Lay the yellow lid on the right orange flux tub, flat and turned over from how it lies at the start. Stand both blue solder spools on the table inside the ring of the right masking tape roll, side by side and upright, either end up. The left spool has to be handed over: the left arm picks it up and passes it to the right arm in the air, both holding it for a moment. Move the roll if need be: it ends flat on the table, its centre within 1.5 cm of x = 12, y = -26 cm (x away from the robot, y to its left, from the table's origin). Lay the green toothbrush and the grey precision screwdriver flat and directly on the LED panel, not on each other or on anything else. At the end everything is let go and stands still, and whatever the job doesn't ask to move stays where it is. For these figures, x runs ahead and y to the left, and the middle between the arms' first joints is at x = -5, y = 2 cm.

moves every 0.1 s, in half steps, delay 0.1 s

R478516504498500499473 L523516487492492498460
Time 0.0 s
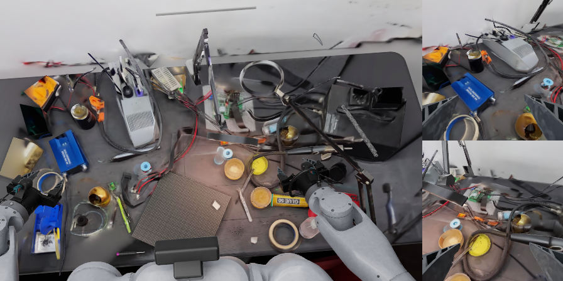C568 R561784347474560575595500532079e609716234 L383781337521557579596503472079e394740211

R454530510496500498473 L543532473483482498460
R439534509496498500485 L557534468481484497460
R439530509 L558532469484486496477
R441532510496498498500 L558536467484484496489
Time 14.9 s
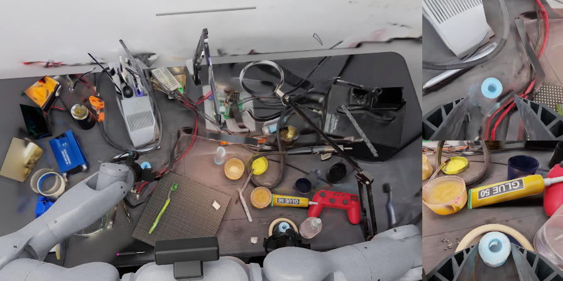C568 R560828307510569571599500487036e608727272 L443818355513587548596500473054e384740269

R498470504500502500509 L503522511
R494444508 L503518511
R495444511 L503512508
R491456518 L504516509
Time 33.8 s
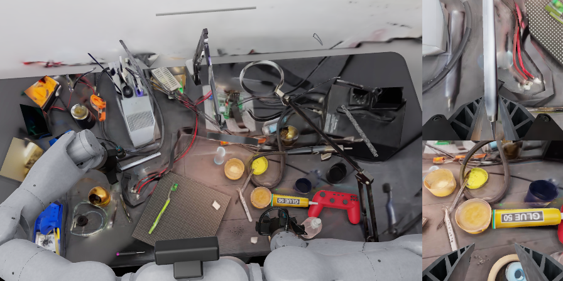C568 R552814315503579561600501494045e611715267 L425818352523597511544500410016e383726280

R490496563507496499500 L554480442499478497490
R492498541505496498500 L538486461501486498490e490512468
R495498540504496500500 L537494463501486498490e494516472
R500502545504496500500 L545498456500478500490
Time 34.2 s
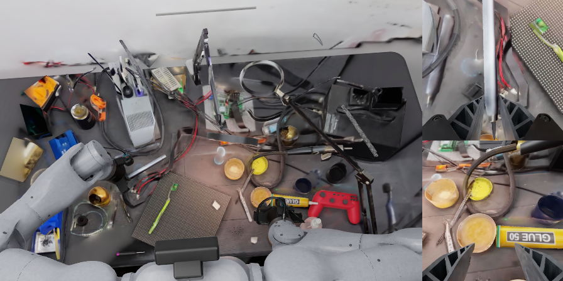C568 R550814324501578563600501497045e611717270 L433816344521597514556500417016e380728273

R501500555507496499500 L557500442498478499490
R500500538 L543498457499486497490
R502500535503498499500 L540500457499486497490
R503504538503496499500 L543498455500478500490
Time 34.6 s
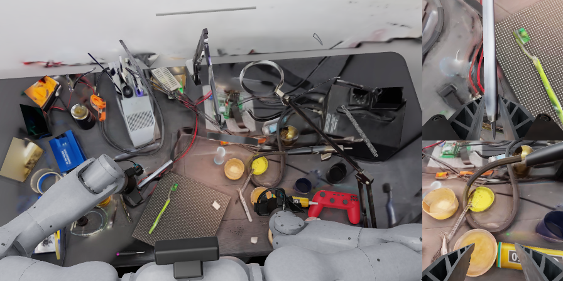C568 R551814332500576565600500499045e610717272 L442816335519597517568499427016e380731270

R504504545504496500500 L554498442498478499490
R503502533 L538496461500488500490
R501502532504498500500 L543500459499486497490
R501506534 L548498455501478498490e506512505
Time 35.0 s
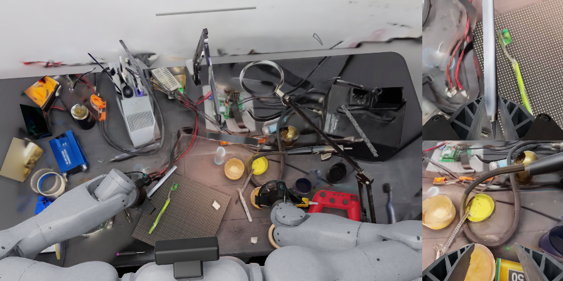C568 R551815339498575567600501502045e610718273 L449816326516597519578500437016e380732269

R503508538503496499500 L559498442499478497490e510514512
R501504528 L541498460498488499490
R503506529504498500500 L545502460498486499490
R500508531 L547508452498478499490
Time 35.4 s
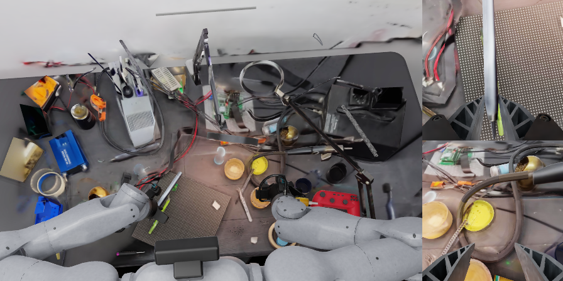C568 R552817344497574568600501504045e609719276 L458816318512597522586500449016e382736270

R501510534503498499500 L560510441497480496490
R499510533503496499500 L548518450499486497490
R499512529 L542524458497494496490
R500510522503498499500 L531524466498496499490
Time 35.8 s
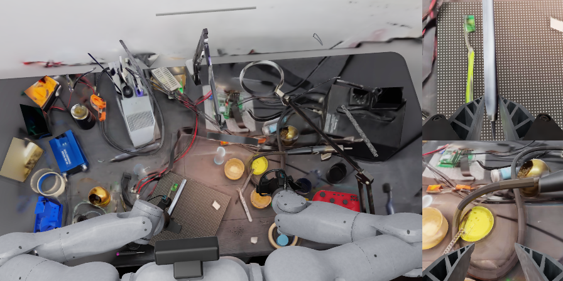C568 R552820350496573569600500506045e608721278 L467819309512597522591498459016e386742271

R497504514 L519516481
R499508515 L511518488
R497510519504498500500 L505522496
R497510519 L503522495
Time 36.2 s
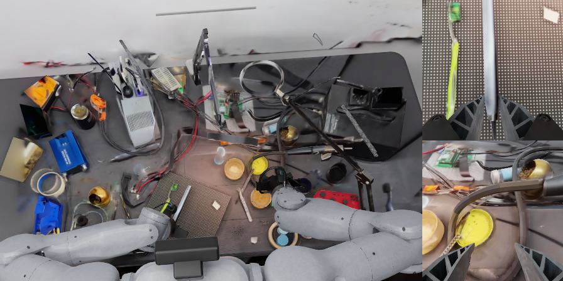C568 R552821353495571570600500507045e607722280 L470823306511597522592499460016e388746271

R496510512 L503518495
R496508507 L504514497
R496508507 L504512497
R498506508500498500500 L503512499
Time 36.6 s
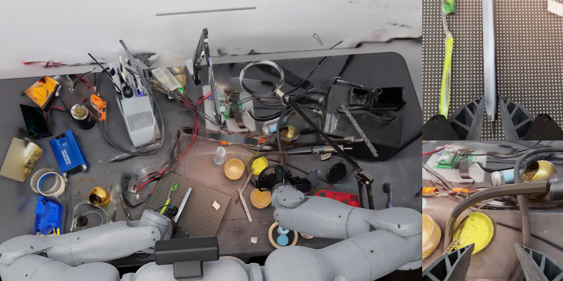C568 R552823355495571570600500508045e606724281 L470826305511597522592499460016e389747271

R498506508 L501512498
R500506509 L502512496
R498502508 L501508498
R498500504 L503502499
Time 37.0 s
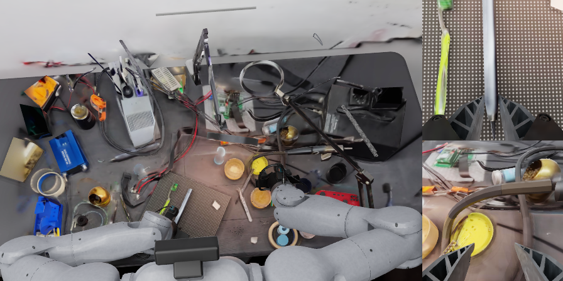C568 R552824356494571570600500509045e605724282 L470828305511597522592499460016e390747270

hold
hold
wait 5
R498506508502500501476 L500500500500500500521
R497512514502500501476 L500500500500500500521
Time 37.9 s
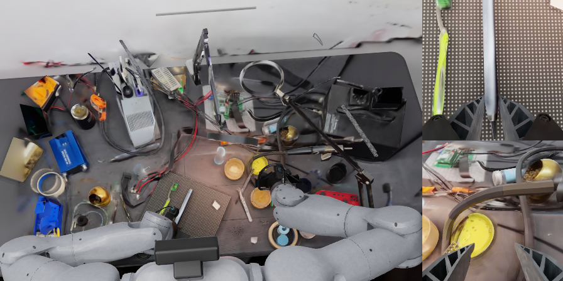C568 R552824357494571571600500509035e605725283 L470828305511597522592499460019e390747271

R495516513500500500487 L499470502500500500517
R496514512 L500444504
R496510507 L501444512
R496514512 L499454515
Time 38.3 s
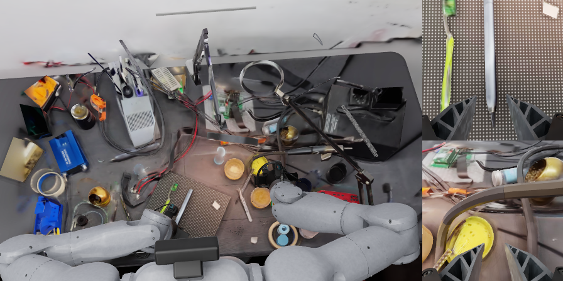C568 R552827360494571571600500508022e603727285 L471820305511597521592498460036e389746271

R496518516 L498460517
R495516518 L500464518
R495514513 L499472515
R495512509 L498478513
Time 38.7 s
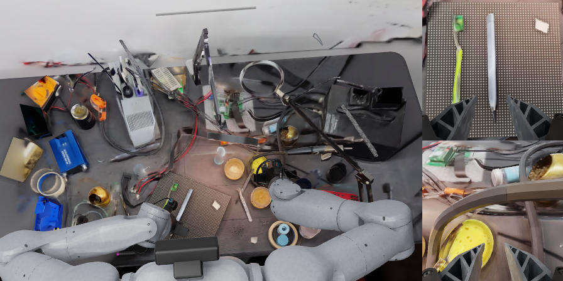C568 R551830363494571571600500508022e602729287 L470814308511597521592498460036e388744273

R496510507 L497480510
R497508505 L498484508
R497506505 L498486508
R496506503 L499488506e496482516
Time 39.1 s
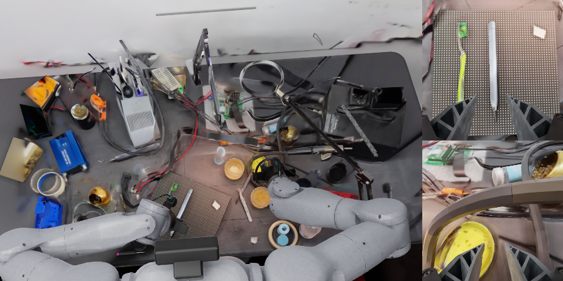C568 R551831364494571571600500508022e600730288 L470811309511597522592498460036e388742274

R496506503 L499488506e495480518
R498508504 L497488505
R498506504 L498492504
L499496502
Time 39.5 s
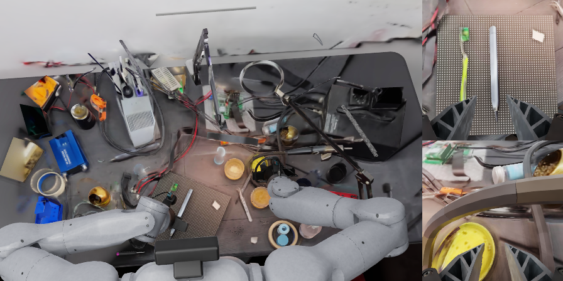C568 R551832365494571571600500508022e600730289 L470809310511597522592498460036e387740276

hold
hold
hold
R500500500500498500477 L499498502500500500540
R500500500500500500477 L499498502500500500540
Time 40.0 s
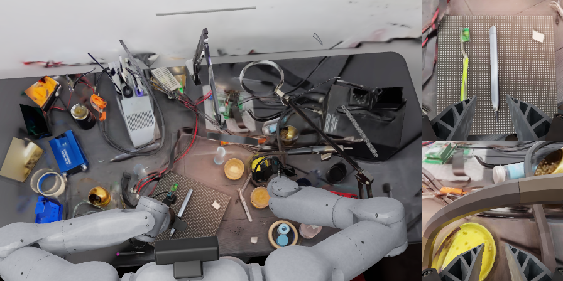C568 R550833365494571571600500509010e600731289 L470809310511597522592498460049e387740277

R503500499500500500490 L499500502500500500530
L498500499500500500511
hold
hold
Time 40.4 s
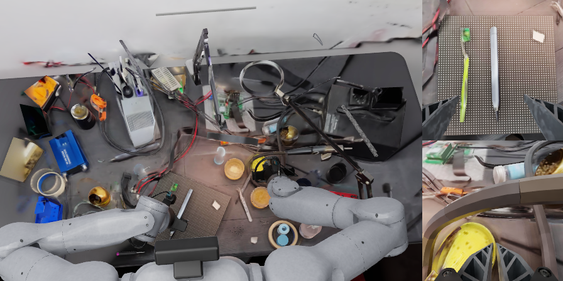C568 R551833365494571571600500509003e600730288 L470809310511597522592498460078e387739276

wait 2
R518494487 L504484509495492488500
R537486472 L509468518491486478500
R534472455 L501462528494482477500
R521460446 L500466527493484478500
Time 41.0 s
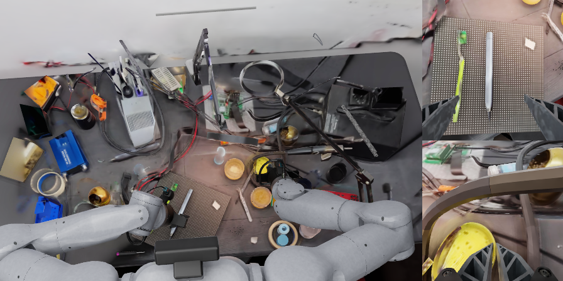C568 R555830360493571571600500509003e603727285 L472804312522596518593485467078e384736274

R509464455 L497476519494488486500
R507460461 L497476519494488486500
R500450457 L504474518492486480500
R497456462 L499478520495488484500
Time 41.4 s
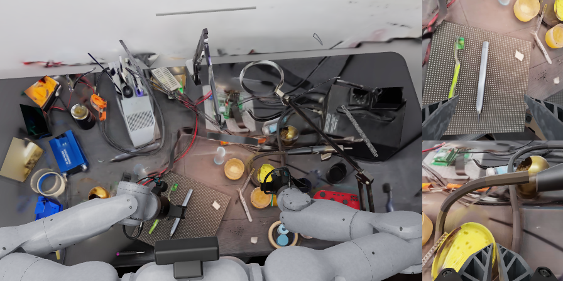C568 R556821351493571570600500509003e607721278 L473798315534593515592470476078e381732271

R481460468 L502478519495488484500
R465456468 L505476521492484480500
R464466477 L500482518494488486500
R461472484502498519498 L503482517492488485500
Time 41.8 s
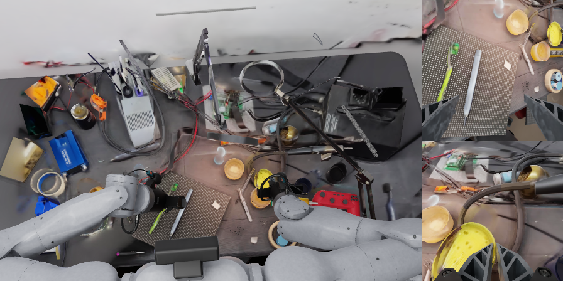C568 R550814345493571570600500509003e610718274 L474794318544589514590458485078e379729269

R452472484501498534498 L511478519490484477500
R448472482498500539498 L510478525490480475500
R448474487498500539498 L509480522490482475500
R446476490498500539498 L512482520489482474500
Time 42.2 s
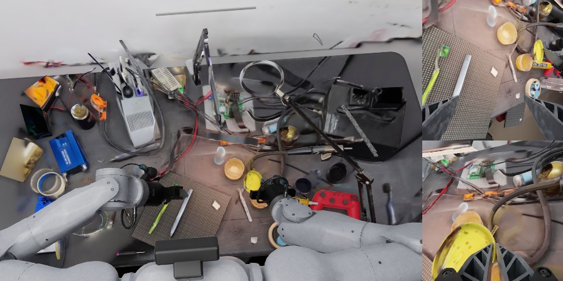C568 R539809342474567570596527510002e610716271 L478788322558580514581442498078e378728267

R446478490498500539498 L514486521489482474500
R448480491500498540498 L515490519489482474500
R450482492500498540498 L516492517488482476500
R454486492499498538498 L516496517488482476500
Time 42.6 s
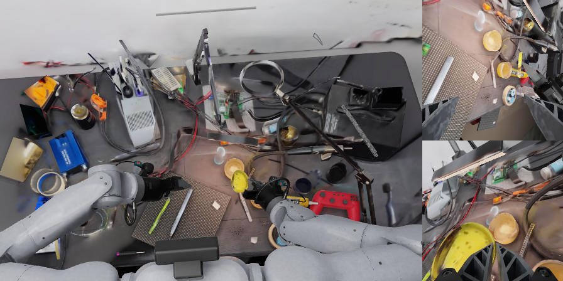C568 R528804340454556569583554511002e610716271 L481785326570569516568428513078e378728265

R451486491499498538498 L519498516489482474500
R454488490498498539498 L518500514487482473500
R454488490496498538498 L517502511487482473500
R459490492496498538498 L517504511487482473500e506524485
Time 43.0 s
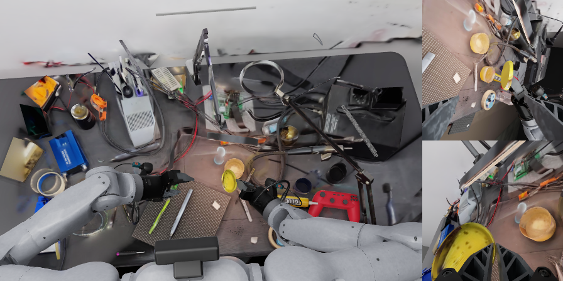C568 R519800339440542568564576511002e609720273 L485783329581555521550417526078e378730263

R456488493498498539498 L516506508487482473500e508528484
R460492495498498539498 L516504508488480471500
R459492492498498539498 L515506506487480473500
R461494493498498539498 L513508505487482473500
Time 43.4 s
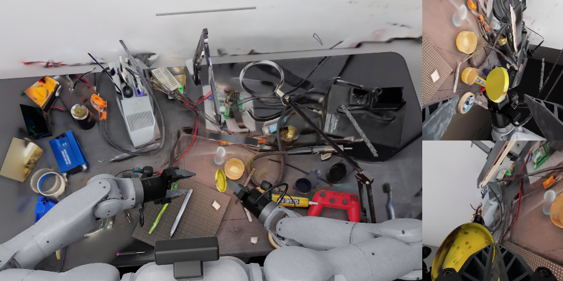C568 R511797338429523567540591510002e607726277 L489783331587540528528412538078e379735260

R461492493498498539498 L513508505487484473500
R462494494498498535498 L510510503486484475500
R462494494498498530498 L510510503488484476500
R458492494499498524498 L507510499489488481500
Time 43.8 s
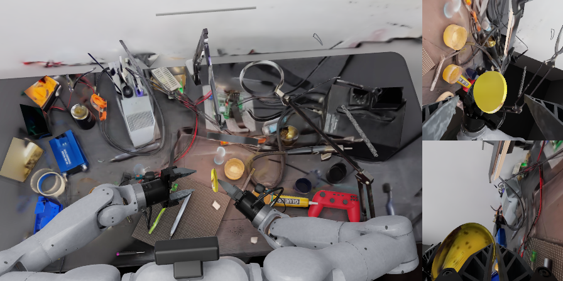C568 R504795337425505566515598510002e603734280 L491783333590525536506412547078e381738259

R458492494498498517498 L505510498491492486500
R462492496498498513498 L504506500494494490500
R470492498500500509498 L504506500495494493500
R474494498501500507498 L503504499496496494500
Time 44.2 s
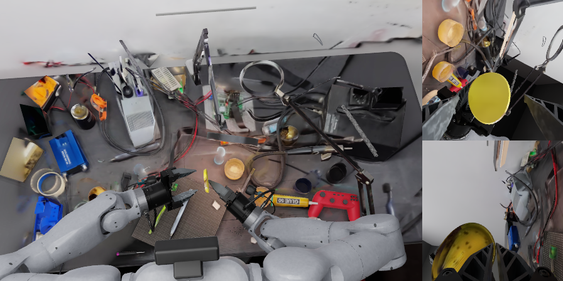C568 R498793336424498565506599509002e599739282 L492783333590520539497413550078e382741258

R479496498499500506498e486510513 L503504499496496494500
R485496499499500506498 L501506498497496496500
R485494499 L501506498497498496500
R486496502500500504498 L503504499
